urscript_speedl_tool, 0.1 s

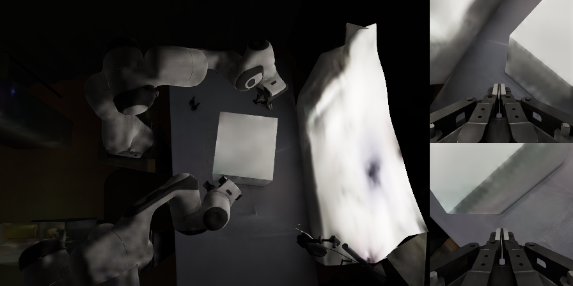R 2 1271 107, 2 95 32, 69 22 -69, 1. L 215 1273 452, 24 92 -32, -82 2 -57, 1. Camera 1499, 0 97 23, 100 0 0

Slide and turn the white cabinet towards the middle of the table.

speedl(in_tool([-0.001, -0.005, -0.001, -0.02, -0.02, 0.02]), a=5) # right
rq_move(254) # right
speedl(in_tool([0.000, 0.000, 0.000, 0.00, 0.00, 0.00]), a=5) # left
rq_move(254) # left
